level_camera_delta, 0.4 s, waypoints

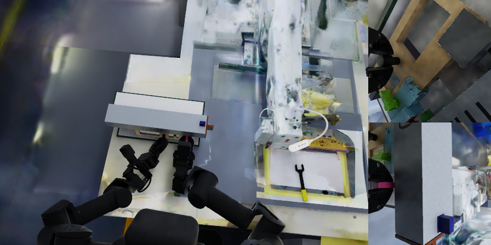R 27 1272 428, 12 52 85, 99 -1 -14, 10. L -81 1357 446, 46 35 82, 69 -71 -9, 20. Camera 1441, 1 93 37, 100 -1 0

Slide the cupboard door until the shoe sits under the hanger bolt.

R483500501500498501490 L500500500500500500480
